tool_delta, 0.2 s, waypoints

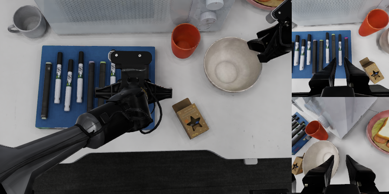R 276 760 322, -52 81 29, 71 22 66, 35. L -27 749 201, -1 91 42, 100 2 0, 21. Camera 856, 0 97 23, 100 0 0

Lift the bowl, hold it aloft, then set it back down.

R486500528502499500499 L487501522500500501499
